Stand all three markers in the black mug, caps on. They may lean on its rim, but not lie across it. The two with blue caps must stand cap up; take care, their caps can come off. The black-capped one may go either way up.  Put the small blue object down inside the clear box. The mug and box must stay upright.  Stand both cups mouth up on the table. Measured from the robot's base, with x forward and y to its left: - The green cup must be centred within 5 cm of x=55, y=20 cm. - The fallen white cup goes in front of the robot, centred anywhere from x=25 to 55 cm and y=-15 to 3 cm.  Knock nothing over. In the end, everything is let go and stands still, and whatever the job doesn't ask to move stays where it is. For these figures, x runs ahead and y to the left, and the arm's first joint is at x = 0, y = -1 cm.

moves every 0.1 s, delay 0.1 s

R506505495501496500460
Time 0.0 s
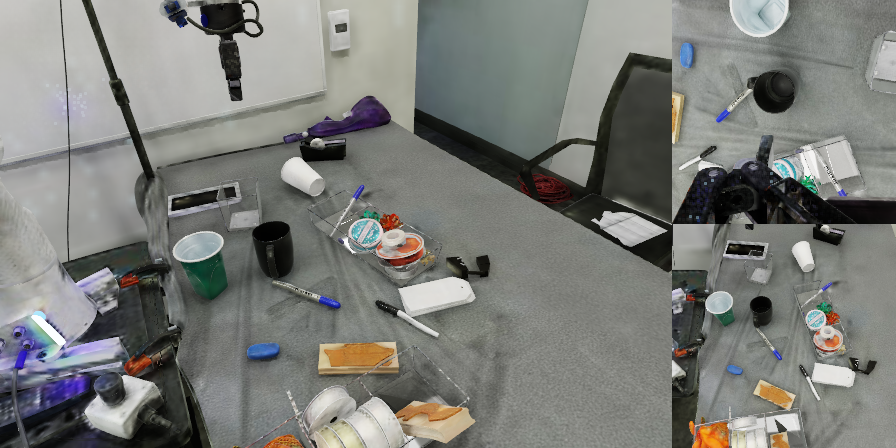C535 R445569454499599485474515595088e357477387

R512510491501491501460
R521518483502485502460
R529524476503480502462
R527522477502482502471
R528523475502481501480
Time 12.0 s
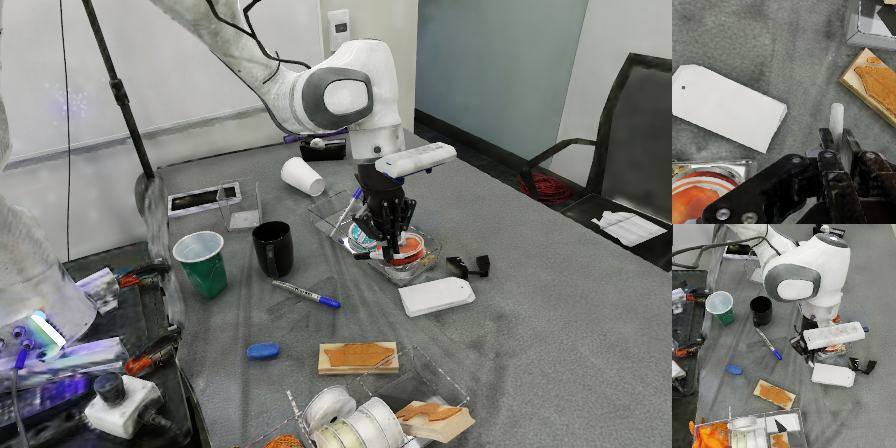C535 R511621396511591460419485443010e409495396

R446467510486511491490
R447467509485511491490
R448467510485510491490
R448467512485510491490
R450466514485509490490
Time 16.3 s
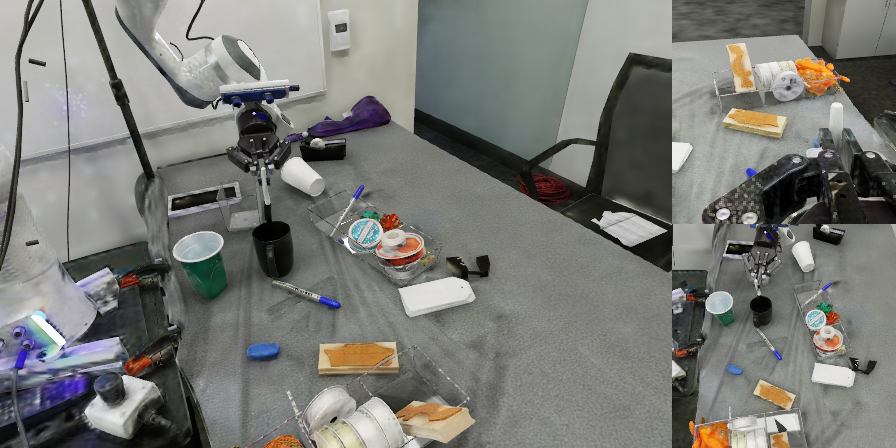C535 R458598426519534408402497479010e390493421

R499497499
R499497499
R499498499
R500498499
hold
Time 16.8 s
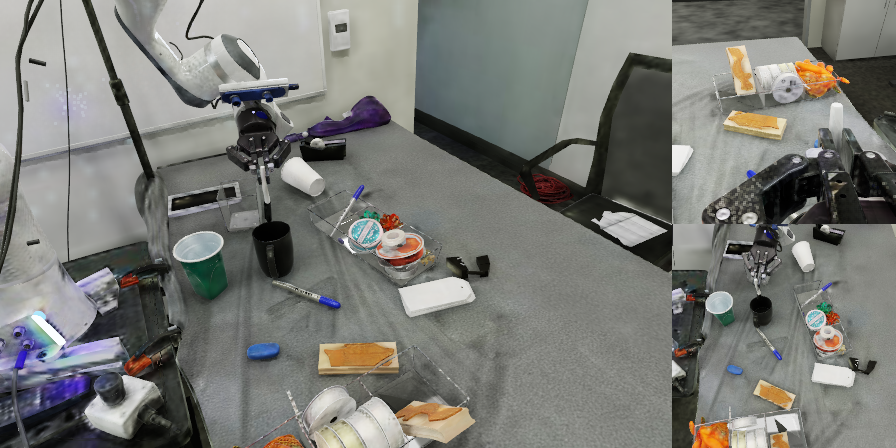C535 R458597426519534408402498479010e390493421

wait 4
R498507500
R498514500
R498529501
R498544502
R498544503
R498549504
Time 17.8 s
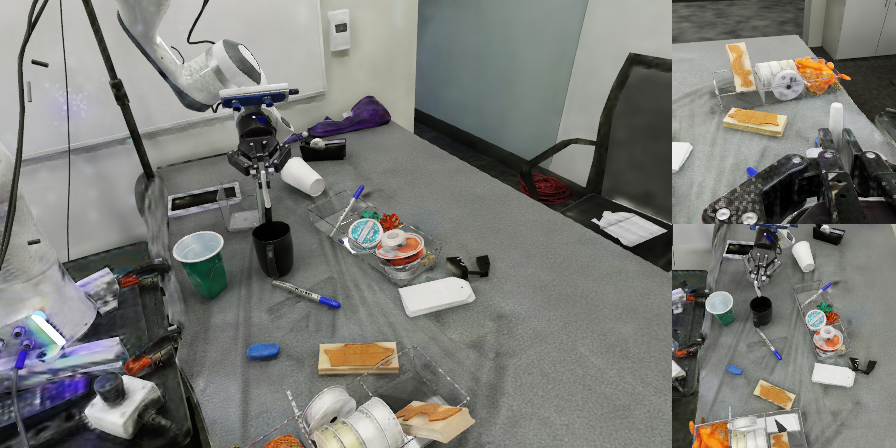C535 R457603426519533408402498479010e391495423

R500547505
R501544507
R502534507
R503530507
R503527507
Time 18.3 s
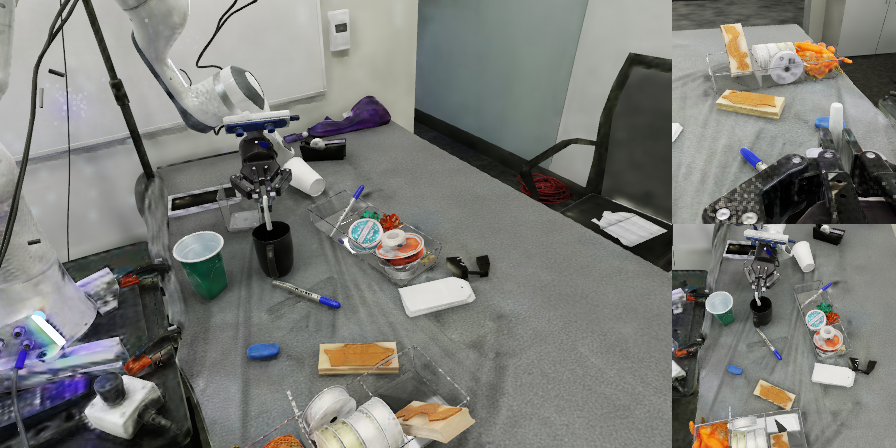C535 R456614426519533407402497479010e395500428

R503526507
R502525506
R502524506
R502523506
R502522506
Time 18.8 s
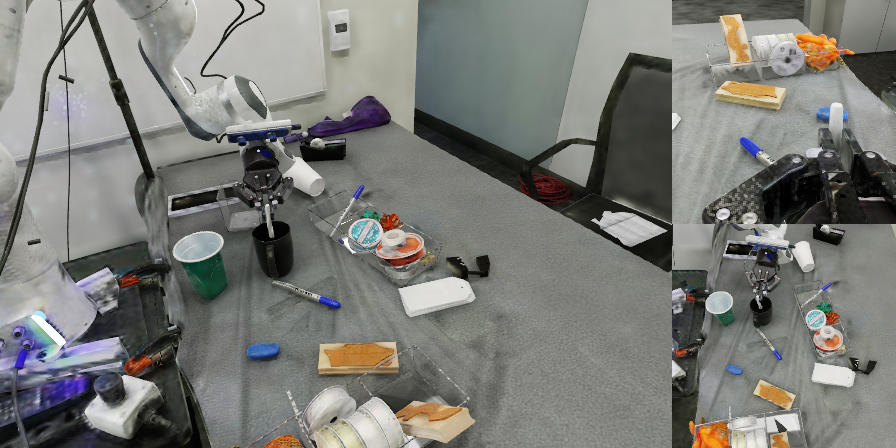C535 R457619426519533407402498479010e396504430

R502522505
R502520505
R502517505502500500517
R502515505502500500517
R502513504502500500517
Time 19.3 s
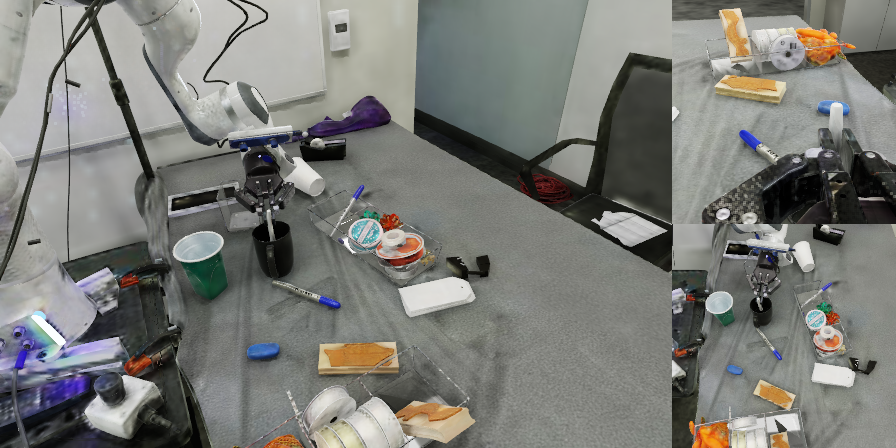C535 R457622427519533407402498479014e398506432

R502512504502500500509
R502512504
R502512504
R502511504
R501510503
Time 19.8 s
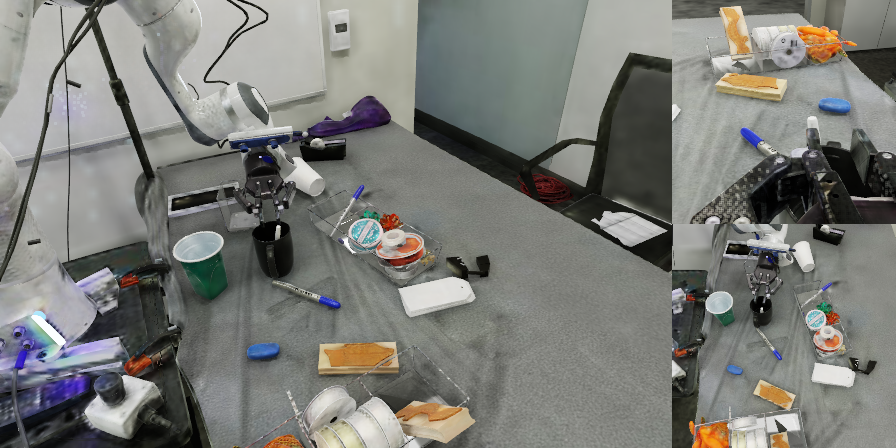C535 R457623427519533408402498479027e398506432

R501507501
R500505501
R500504501
R501504501
R500504501
R500503500
R500503500
R500502500
R500502500
R500502500
R500502500
R500502500
R500502500
R500502500
hold
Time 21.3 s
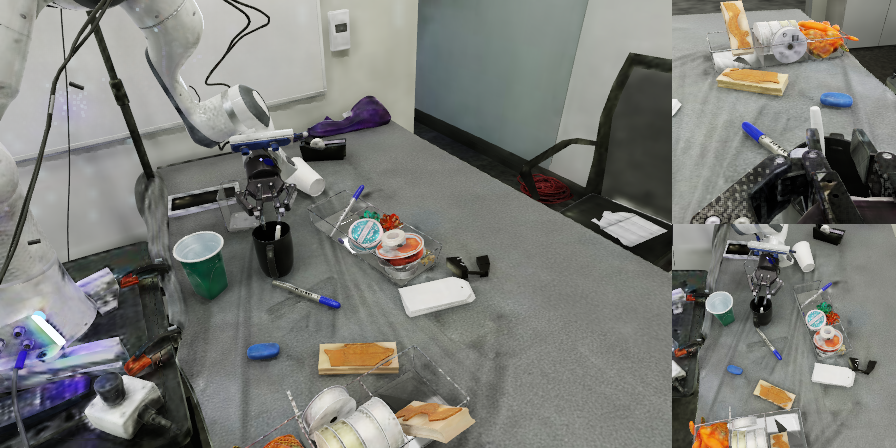C535 R457625428519534408402498479027e398507433

hold
hold
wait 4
R499493506
R498485512
R495474522
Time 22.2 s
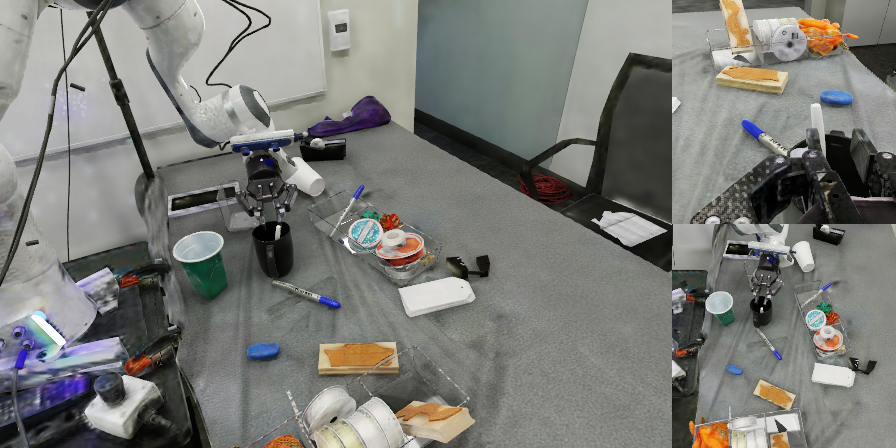C535 R457625429519535408402498479027e398507432

R493463528500501500500
R492466524506505499500
R493471518512508499500
R496480509517512498500
R498488502520514497500
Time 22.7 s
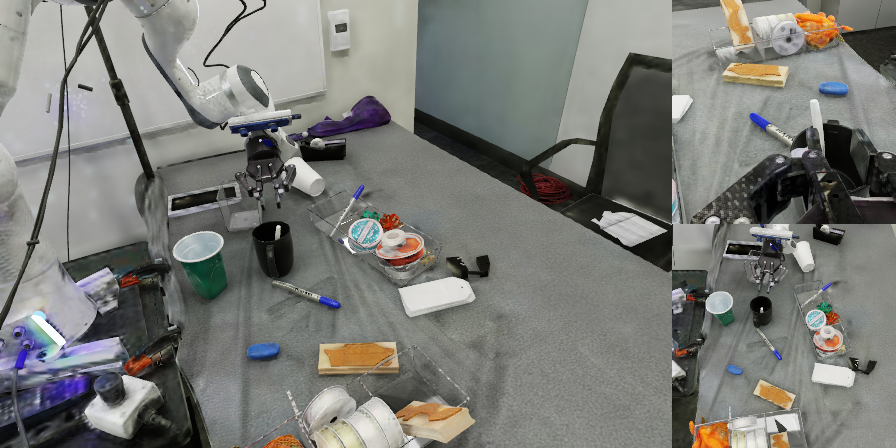C535 R456618438516541410401502483027e397504431

R503496501522515496500
R505500501522516496500
R509504507521516496507
R512506512521516495507
R518508520520516495506
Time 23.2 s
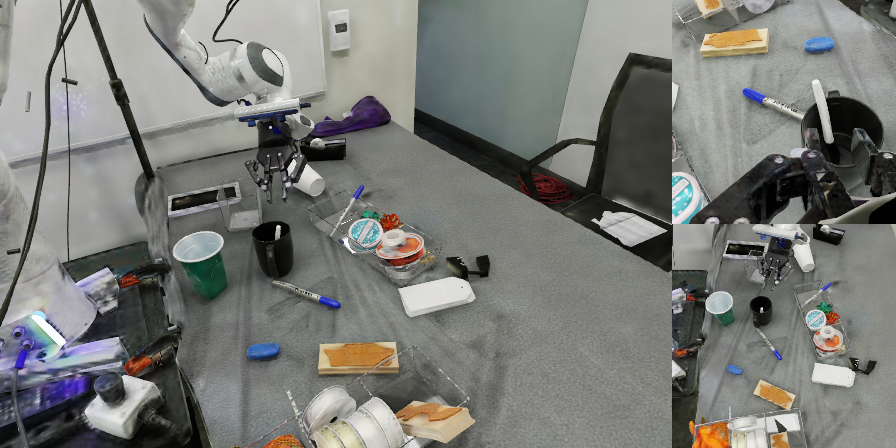C535 R460618441502563423400509504031e398499423

R524509527520515495500
R520507524515511496500
R523508526514511497500
R525511529514511497500
R525512528513510497500
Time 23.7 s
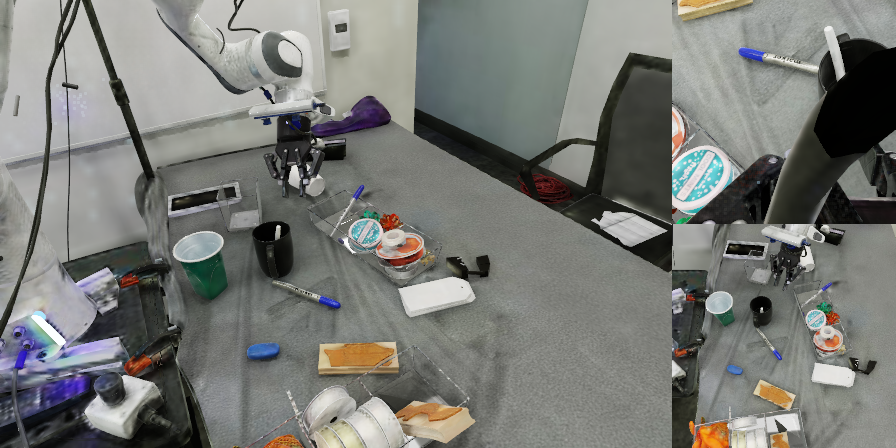C535 R468621449495580440403511523034e401499420

R530512530513510497500
R532511531513510497500
R531510531513509497500
R533510532514509497500
R535509533514510496500
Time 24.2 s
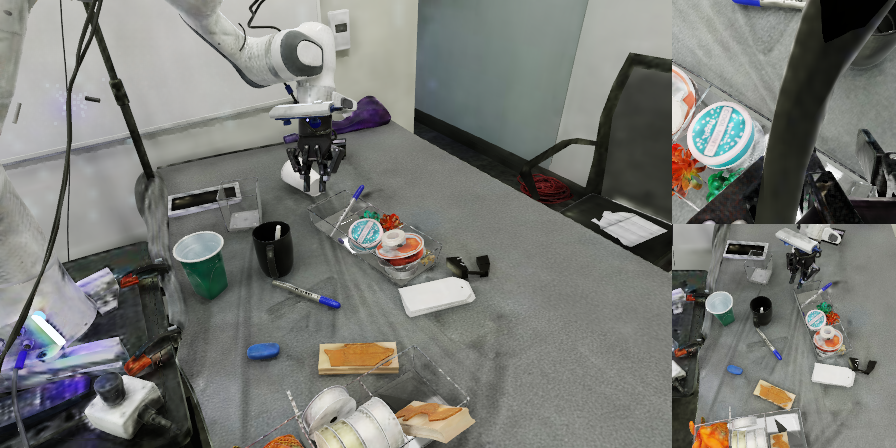C535 R480625461492590457408510538034e407504420

R534509533514509496500
R533511532514509497500
R530513530513509498500
R526513527512508498500
R522513524510506499500
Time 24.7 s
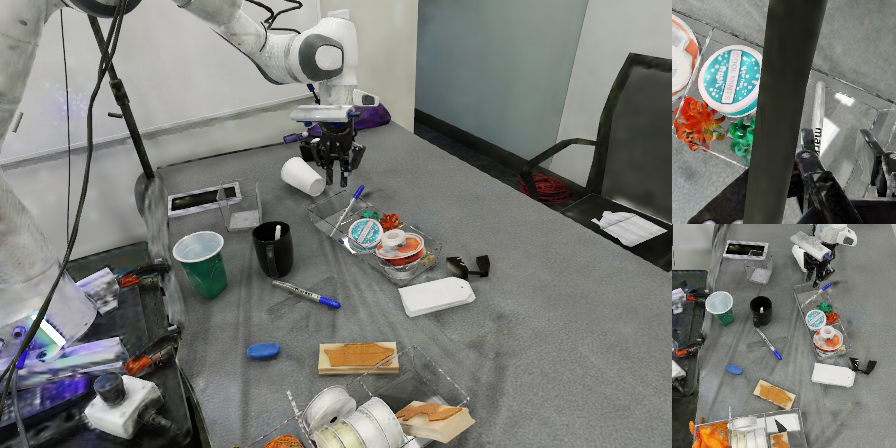C535 R491627470493596473413507550034e412508420

R515514519508505499500
R510514515507504500500
R506514512505504500500
R504513510504503501500
R503512509504502501500
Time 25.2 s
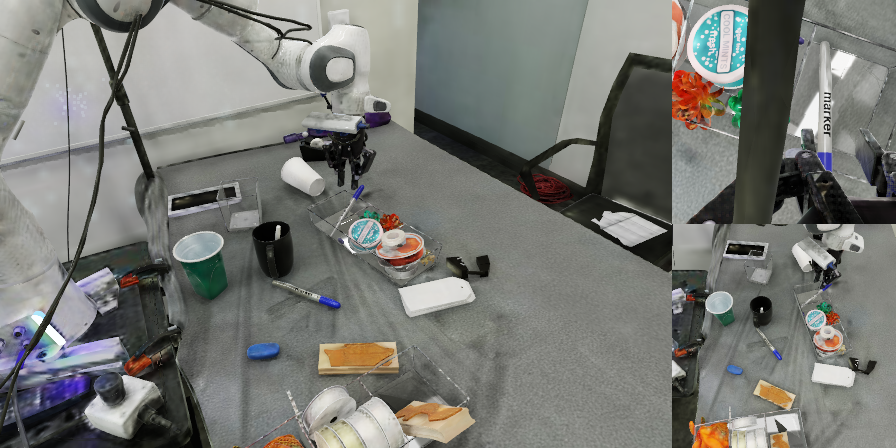C535 R497632475492598483417503556034e416512420

R503511508504502500500
R503511508504502500500
R502509507503502500500
R500507506
R499504505
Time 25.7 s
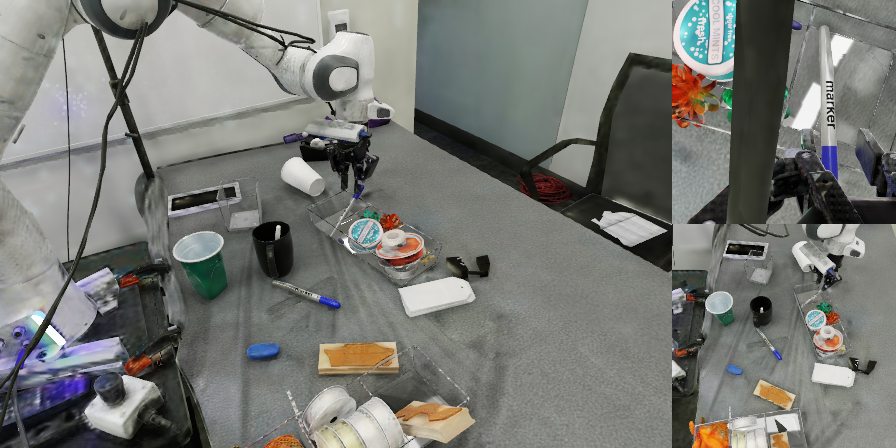C535 R499635476492599488419501559034e418514419

R498502504
R498502504
R498502504
R498502503
R498502503
R498502503
R498502503
R498502504
R498502503
R499501502
hold
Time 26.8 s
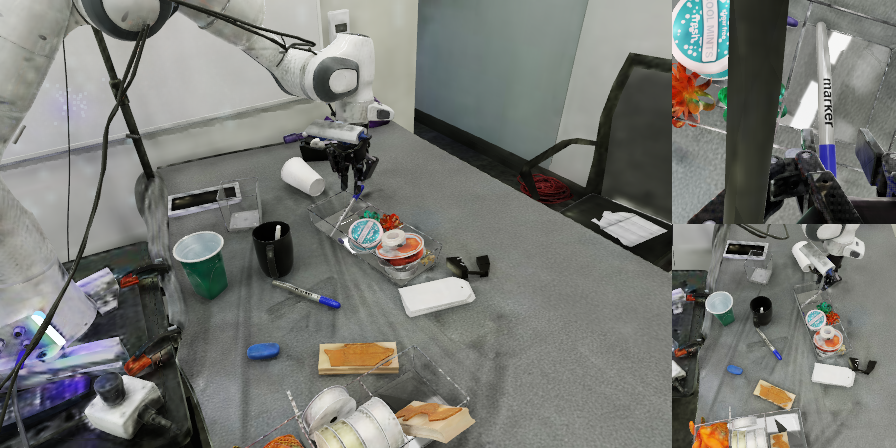C535 R498636477492599489420500560034e418515419

hold
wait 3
R499508501500499500488
R498516500500499500488
R498523499500499500490
R497528499
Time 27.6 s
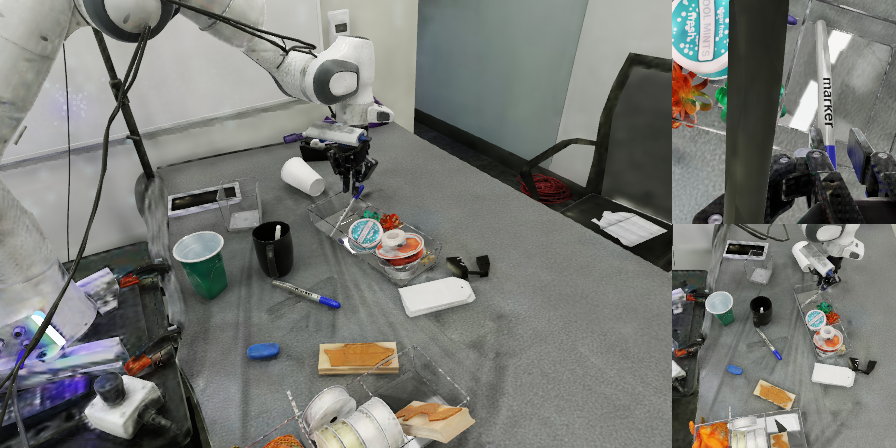C535 R498638477492599489420500560022e419516420

R497527498
R498523497
R499517497
R500511497
R500506497
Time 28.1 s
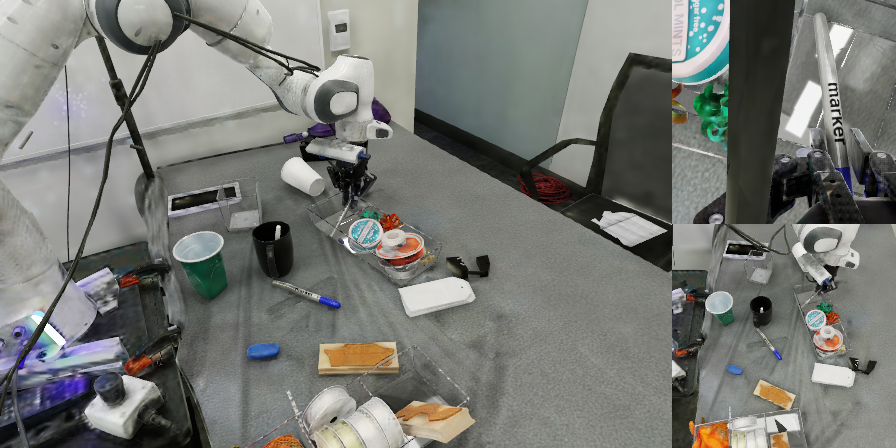C535 R497647477491599490420499559022e421520421

R501504497
R501502497
R501502497
R501501496
R501501496
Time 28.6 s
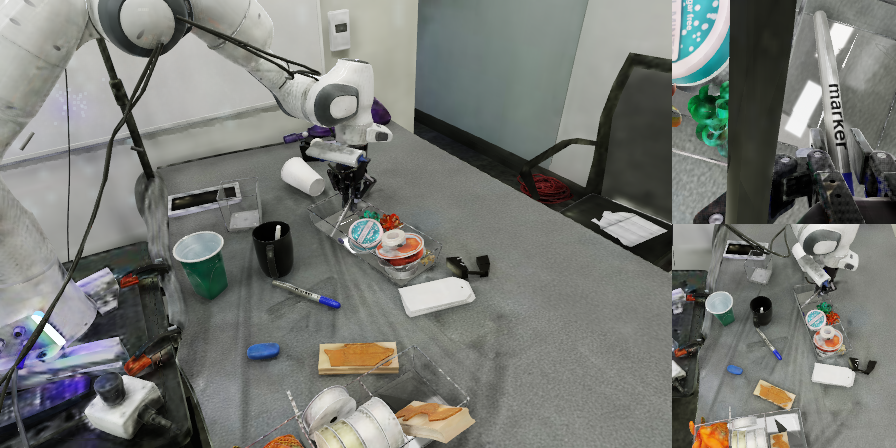C535 R497648477491599490420499559022e421521421

R501500496499499500478
R501500496499499500478
R501500496499499500481
R499501496499499500486
R499501496499499500486
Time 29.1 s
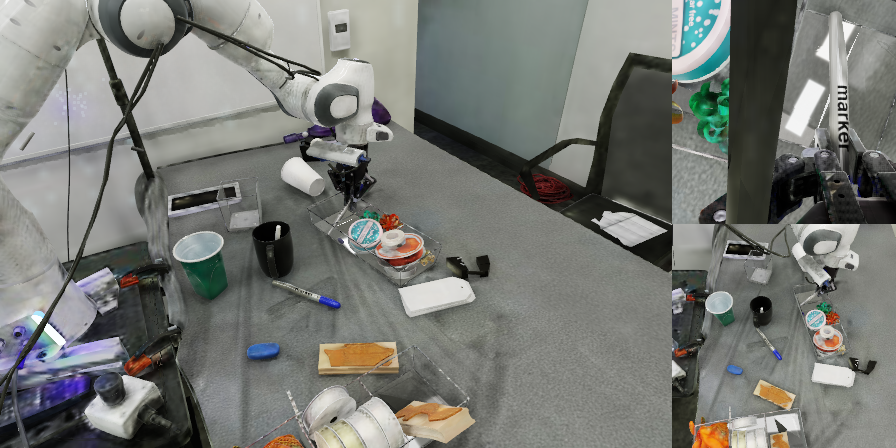C535 R498648478491599490420499559014e421521421

R499501496499499500486
R499501496
R499501496
R499501496
R499501496
R500491496
R501482497
R502461499
R503441502
R502433502498504497490
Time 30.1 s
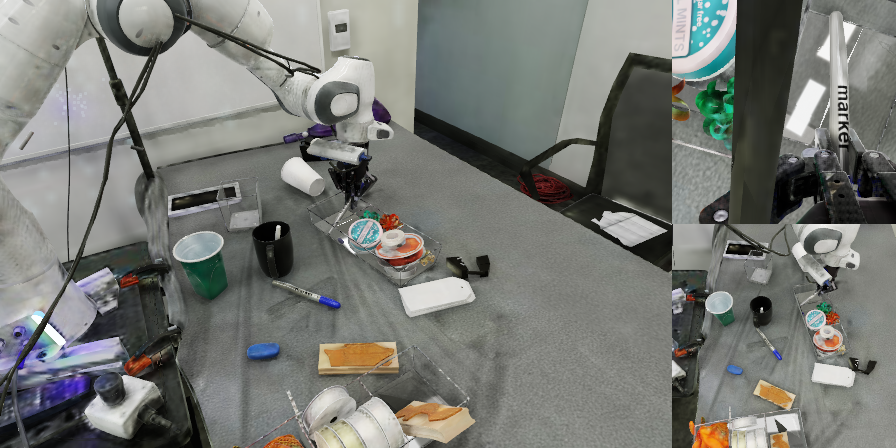C535 R499644477492599490419499559014e420518421

R499434501497508494490
R494449497496515491490
R488464491495520488490
R485476486495523486490
R485481485496524483490
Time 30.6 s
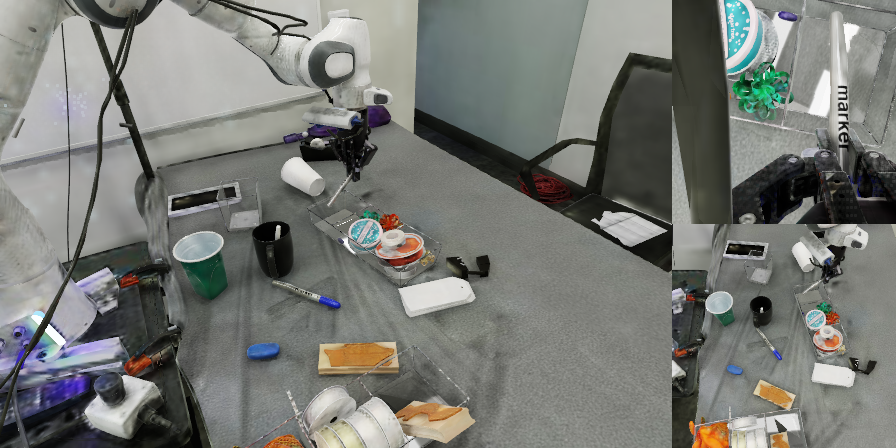C535 R500627478500599487430509571014e413509420

R485483485497525482490
R485483484499525482490
R484482484500525482490
R483482483501525482490
R482481482502525482490
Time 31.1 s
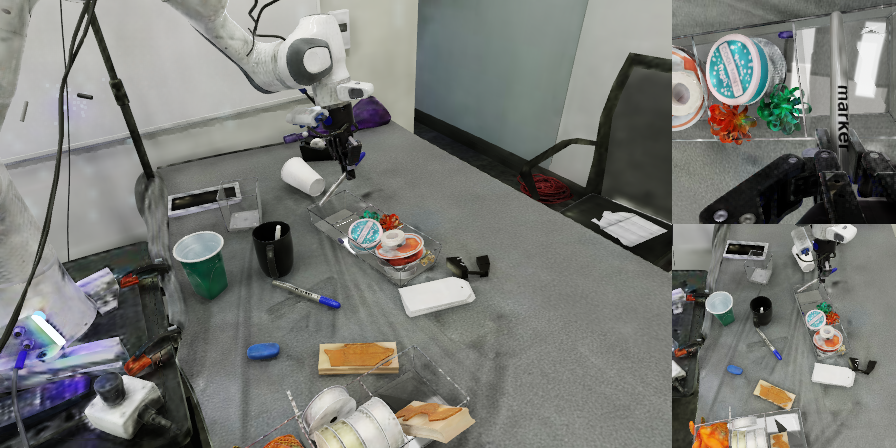C535 R498624474515597483454522586014e405502420

R480480482503524481490
R478479481503524481490
R475478479504524482490
R471477476505524482490
R469475473506524482490
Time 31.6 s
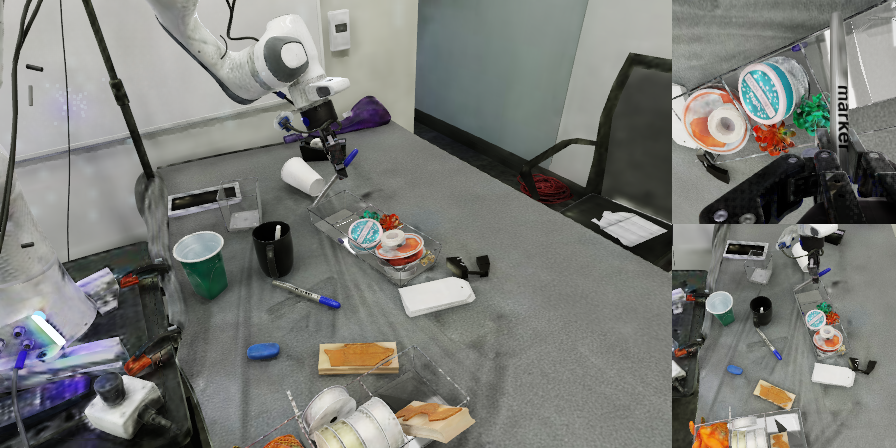C535 R494620467530592477487528595014e396495419

R465473469506522483490
R461472467506521484490
R465475472505517488490
R464474470504517489490
R464473466503518489490
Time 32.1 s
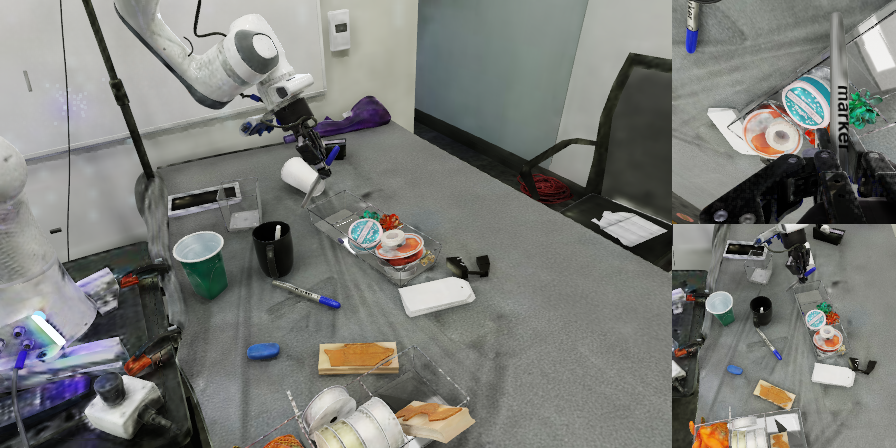C535 R485614457541587471517524596014e386488413

R468474468502517490490
R467472467502517489490
R467470465502518489490
R470472467501517489490
R469471466501517489490
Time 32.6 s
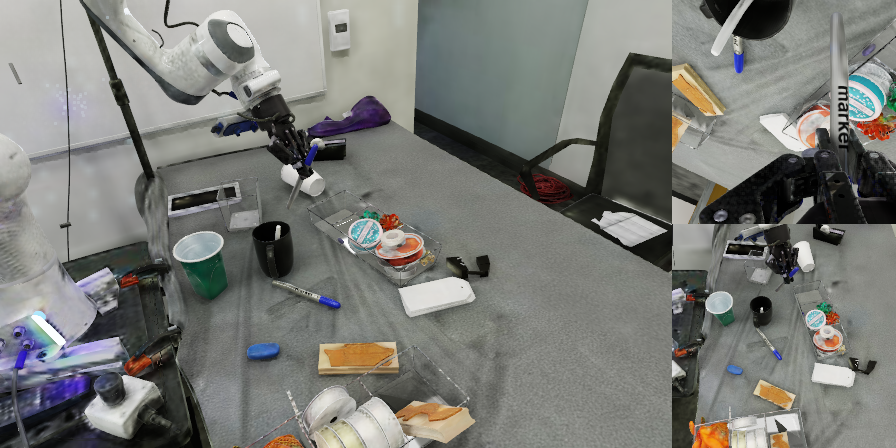C535 R476607446544582463539520590014e379482404

R468471464501518488490
R471473468501516489490
R472477470501516488490
R474481474501515488490
R476485476500513488490
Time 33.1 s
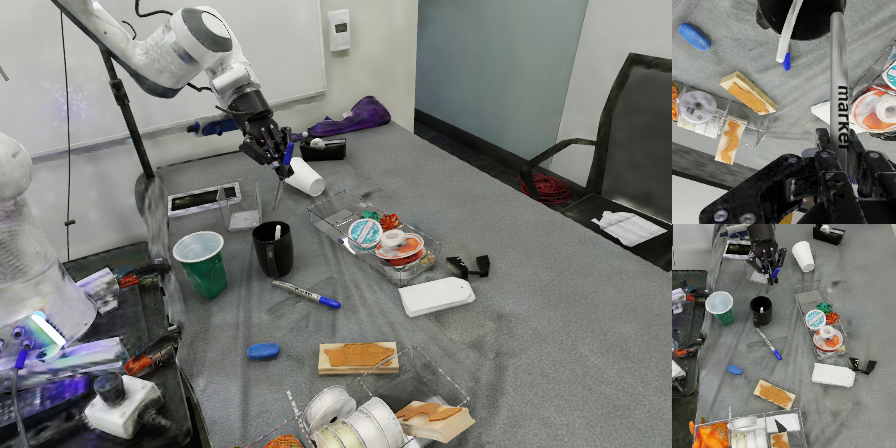C535 R466600433544576452561514578014e373479394

R480488482500510490490
R484494488501508491490
R488497492501506491490
R491499494501505492490
R492500495500505493490
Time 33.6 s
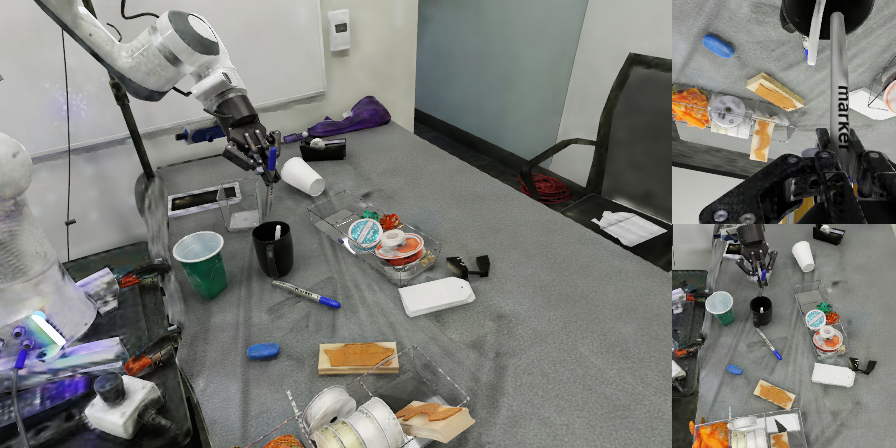C535 R462601429545573448569509572014e371478391

R493500497500504493490
R494501498500504493490
R494502498500504493490
R496501498500503494490
R498498499499502495490
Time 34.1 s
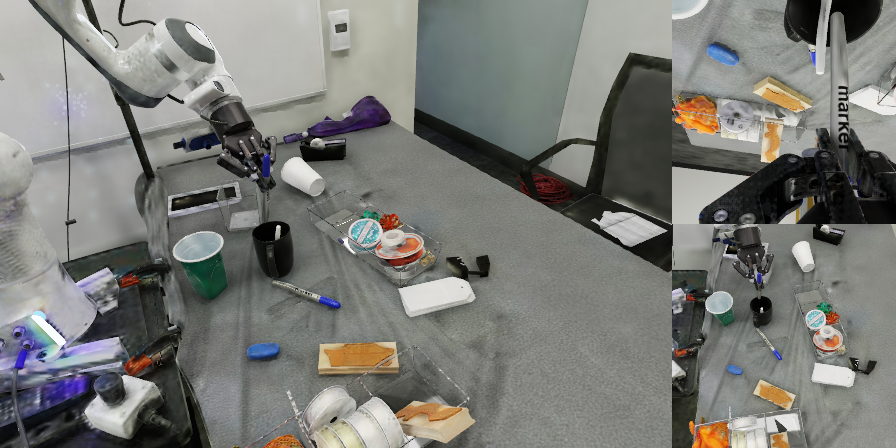C535 R459603427545571446573505568014e371478392

R499496500499501496490
R500495501499500497490
R500494501500500497490
R500494501500500497490
R500494501500500497490
R500494501500500497490
R500494501500500497490
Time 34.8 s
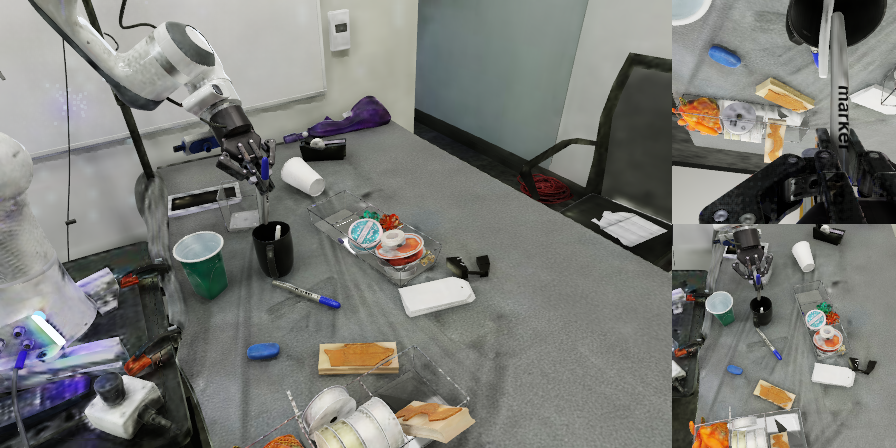C535 R459604427546570446574504567014e372478393

R500494501
R499495501
R499495500
R499496500
R499496499
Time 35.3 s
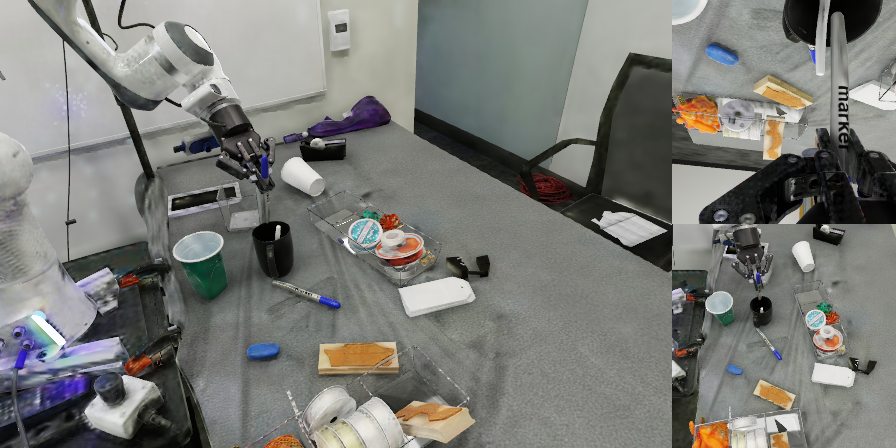C535 R459603427547569446574502567014e371478393

R499496500
R499496500
R499496500
R499496499
R500496499
R500497499
R499497500
R499498499
R499498499
R499498499
R499498499
R499498499
R499504500
R498510500
R497525501
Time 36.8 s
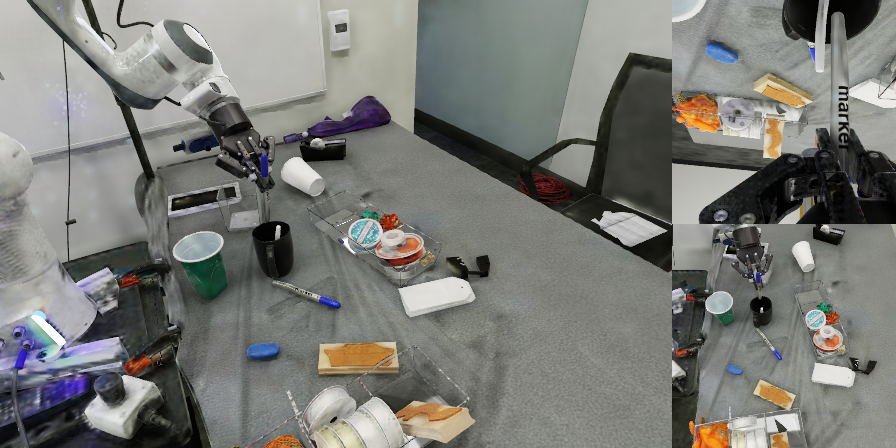C535 R459603427547569446574502567014e371478393

R496539503
R498540505
R499545506
R500545507
R501543508
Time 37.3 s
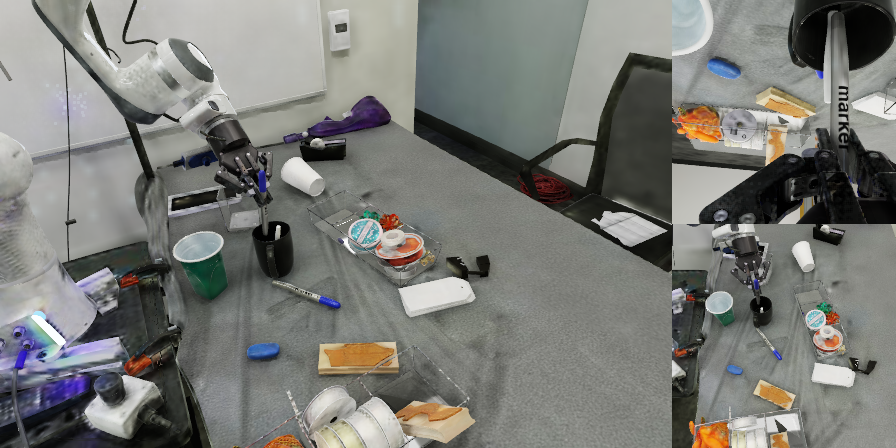C535 R456612427548569445574502567014e374480398

R502534507
R504530507
R505526508
R506524508
R506523508
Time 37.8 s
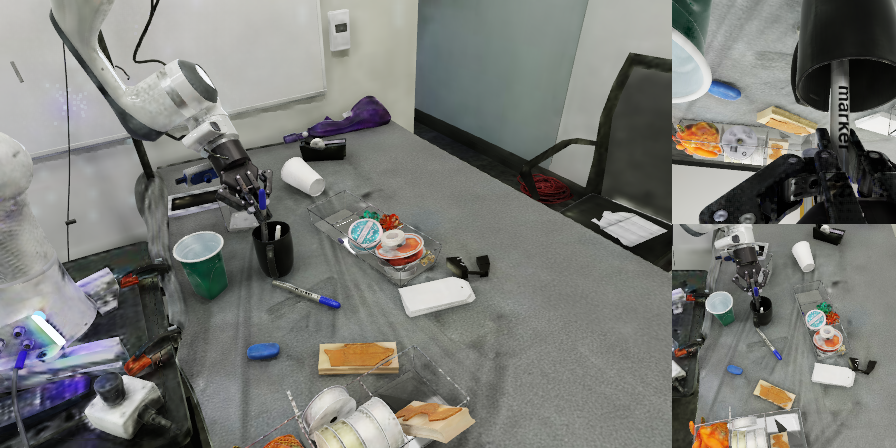C535 R455622428548569445574502567014e377482406

R506521507
R506520507
R506520507
R506520507
R505519507
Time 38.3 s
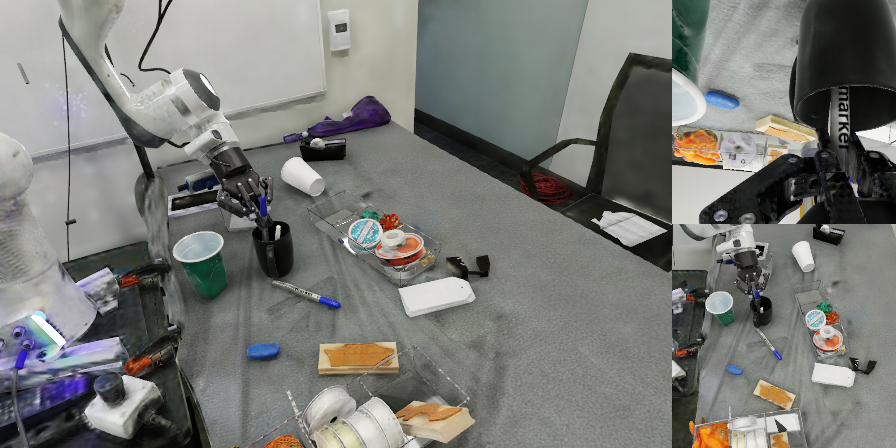C535 R455626428548568445574502567014e379484410

R506516506501500500514
R506513506501500500513
R506511506501500501513
R506510506501500501512
R505509505
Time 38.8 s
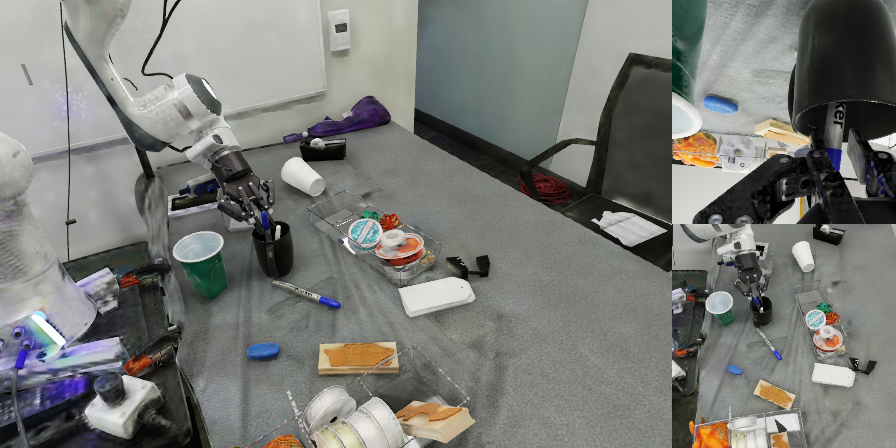C535 R455628428548568445574502567025e380485412

R505509505
R505509505
R505509505
R505509504
R505509504
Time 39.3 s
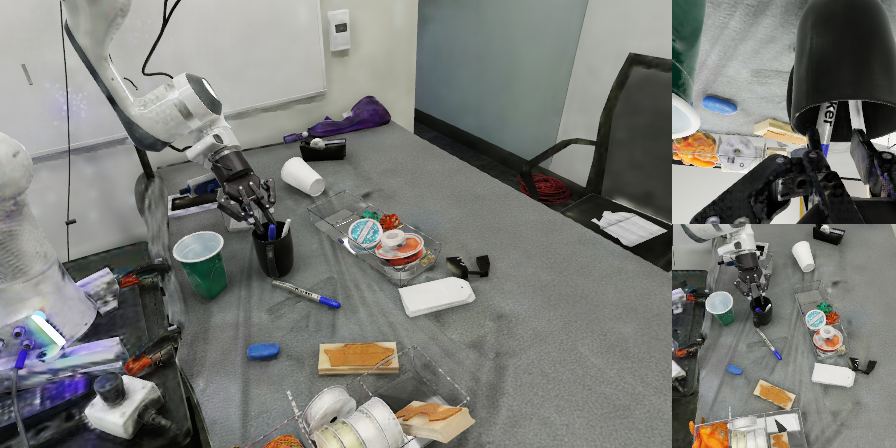C535 R455628429548568445574502567027e380485412

R504509504
R504508503
R503508503
R503507503
R503507503
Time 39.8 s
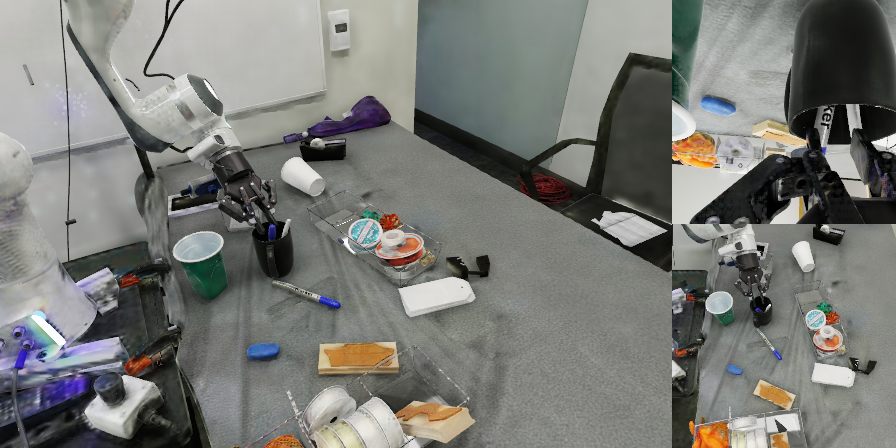C535 R455628429548568445574502567027e380486413

R503507503
R503507503
R503507503
R503506502
R502505501
R501503500
hold
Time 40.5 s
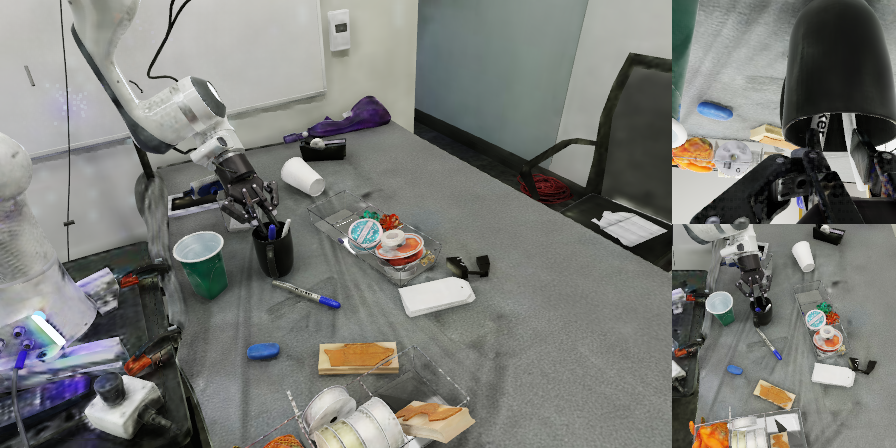C535 R456630430548569445574502567027e381486414

hold
hold
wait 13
R496490503
R493482506
R488467511
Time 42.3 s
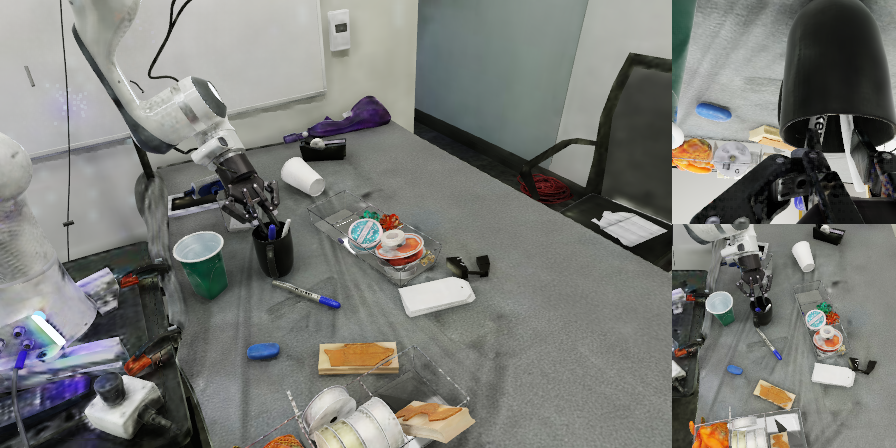C535 R456630430548569446574502567027e381486413

R483455514
R483459510503500507500
R484468506507499514500
R486482498511499519500
R489493492513499522500
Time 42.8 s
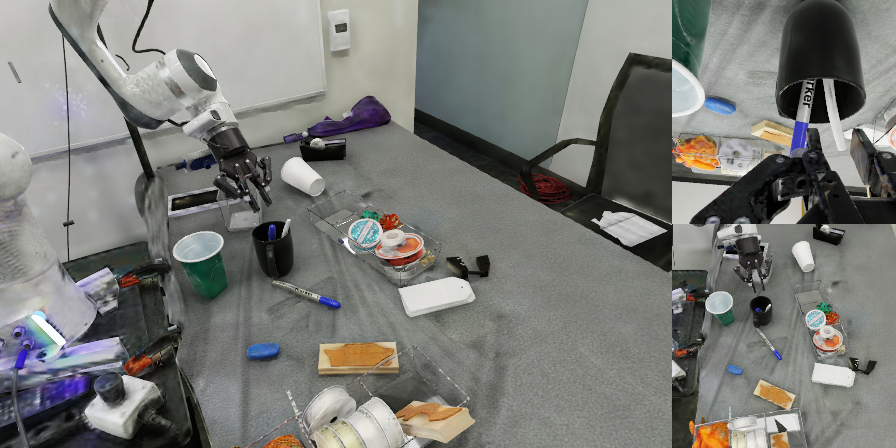C535 R452617437541576450575503566027e376481403

R486499489515499524500
R482502489516498524500
R470499486515498522511
R459496483513497521511
R460495484510497516509
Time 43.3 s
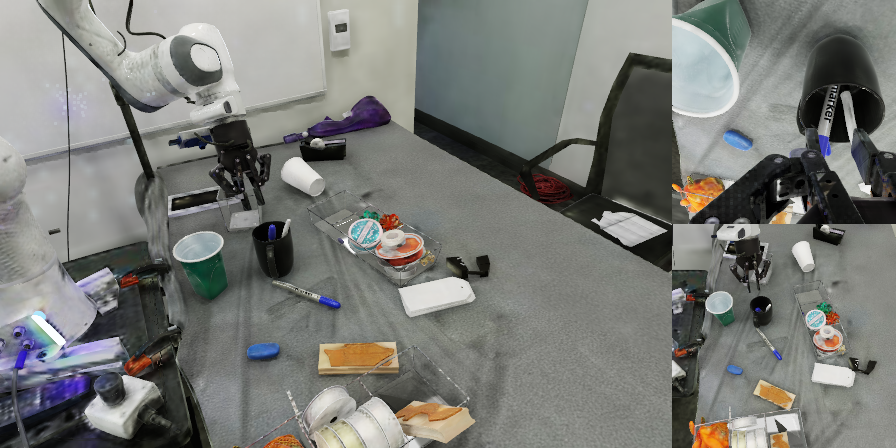C535 R448617433520591464574511567033e372478392

R459495483510497516500
R462497482510498515500
R465499481509498515500
R471499482507499513500
R477504486506499512500
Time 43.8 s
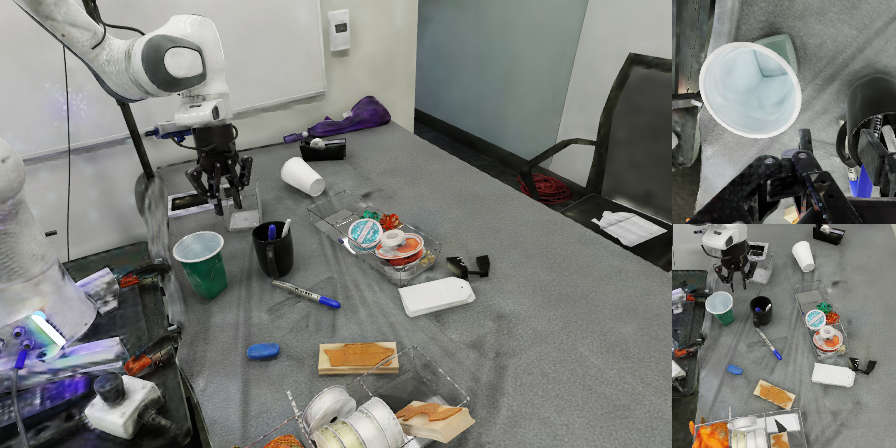C535 R436615428503597475571515569038e367477380

R481508490505499511500
R485510492505499510500
R488511494504499509500
R491512495504499508500
R492512497504499507500
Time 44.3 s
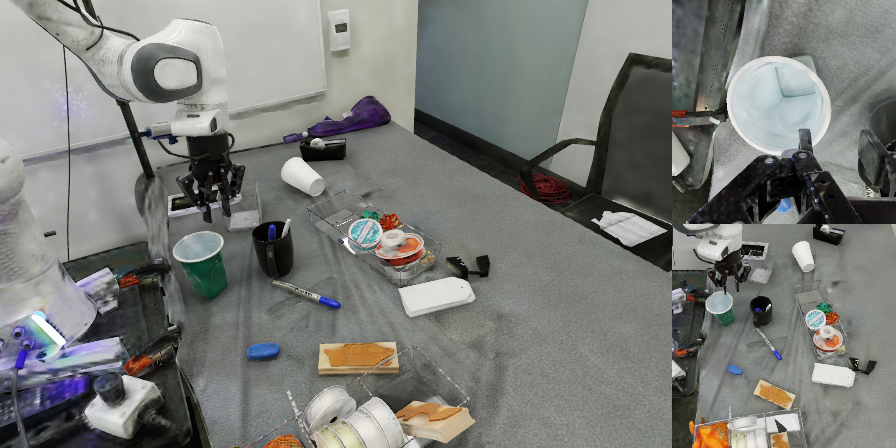C535 R431617425493598481569518570038e366477376

R493513497504499507500
R494513498503499506500
R496511498502499504500
R497508499501499503500
R498507500
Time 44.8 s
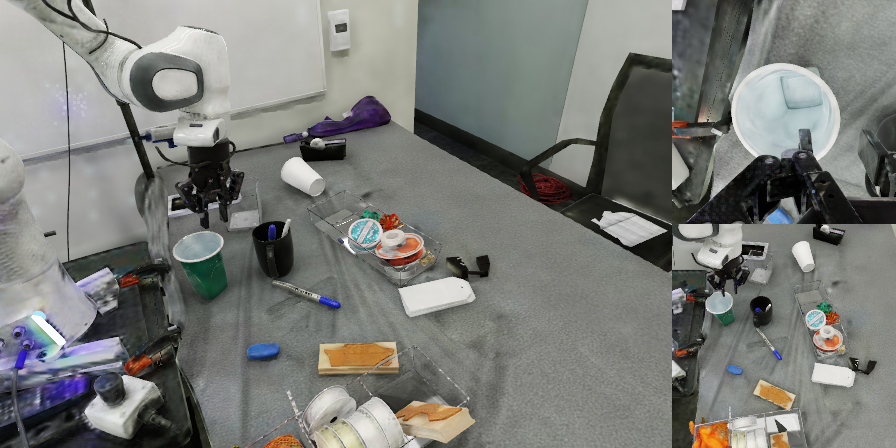C535 R429620424488598486568519571038e366477376

R498506500
R498505500
R498505500
R498505500
R498505500
R498505500
R498505500
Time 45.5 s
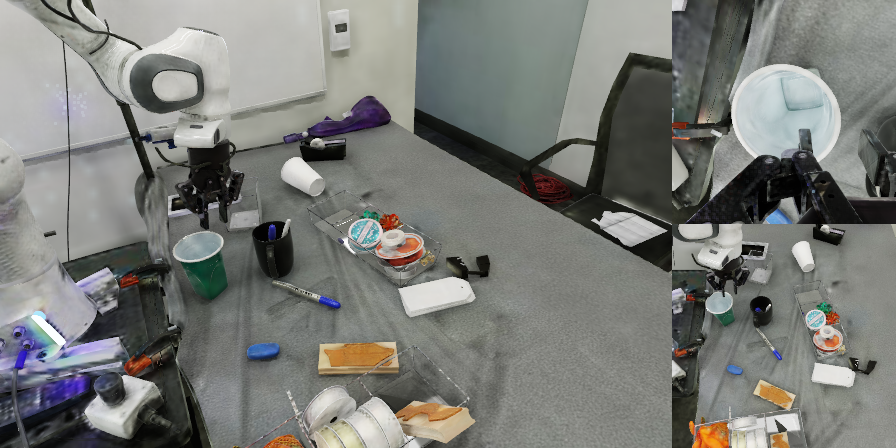C535 R429620424487598486568519571038e367477376

R499504500
R500502501
hold
hold
hold
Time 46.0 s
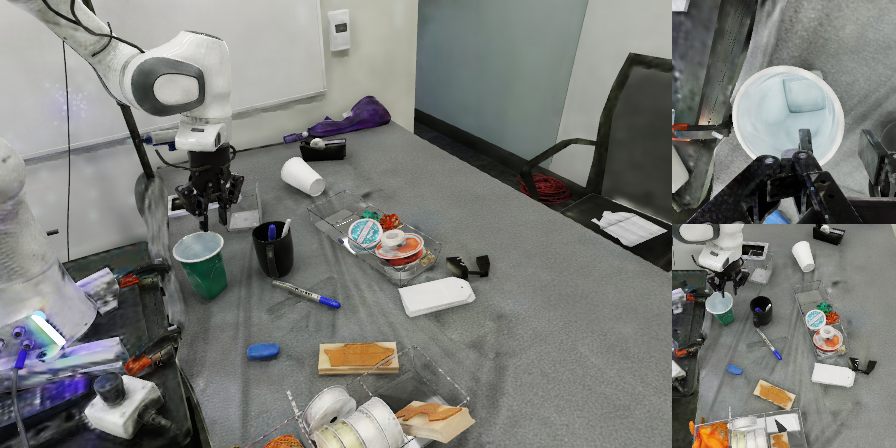C535 R429621424486598486567520571038e368477378

R501507501
R501513501
R501521501
R500527500
R499528499
R499526499
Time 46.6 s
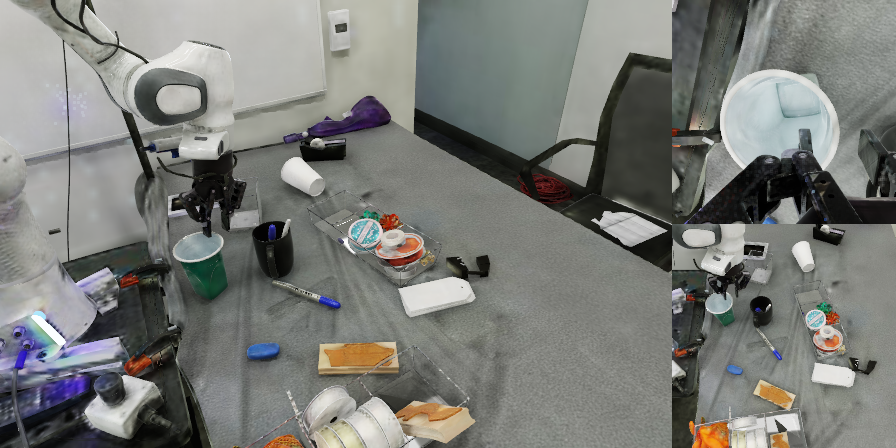C535 R429626425486598487567519571038e371478382

R499520499
R499515499
R499510499
R500506500
R500504500
